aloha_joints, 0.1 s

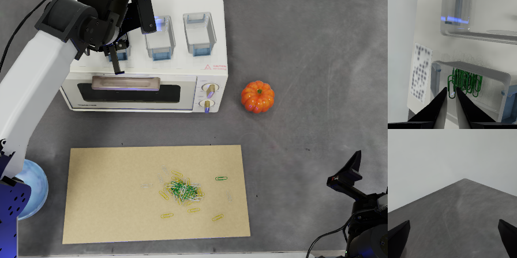R joints -35 2 10 -10 -12 18, 210 -403 197, 91 -40 -7, -41 -86 -30, 88. L joints -29 119 130 -64 -16 56, 484 101 249, 62 -2 -78, -77 -19 -61, 8. Camera -5 2 857, 41 -8 -91, -3 -100 7
[-0.498, 2.083, 2.267, -1.121, -0.285, 0.972, 0.09, -0.615, 0.043, 0.180, -0.180, -0.208, 0.320, 1.00]

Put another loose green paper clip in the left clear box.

[-0.507, 2.113, 2.367, -1.194, -0.290, 0.964, 0.24, -0.615, 0.043, 0.180, -0.180, -0.208, 0.320, 1.00]
